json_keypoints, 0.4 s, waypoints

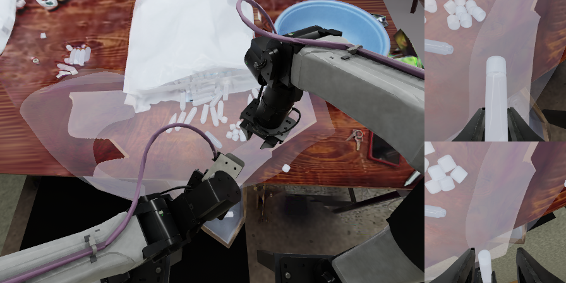R 286 -78 111, -13 12 -98, -57 -82 -2, 34. L 198 3 70, 58 -35 -74, -55 -84 -3, 16. Camera 67 10 574, 42 4 -91, 3 -100 -3
{"right": {"points": [301.6, -92.1, 229.3, 301.2, -55.7, 111.8, 270.3, -100.1, 110.6]}, "left": {"points": [129.2, 44.9, 158.0, 188.2, -12.7, 69.0, 208.2, 17.8, 70.0]}}

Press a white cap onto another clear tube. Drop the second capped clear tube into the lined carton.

{"right": {"points": [228.5, -122.6, 205.3, 265.1, -115.5, 88.1, 234.8, -160.4, 88.4]}, "left": {"points": [74.3, 42.6, 141.9, 142.9, -15.0, 61.3, 154.9, 3.9, 61.2]}}
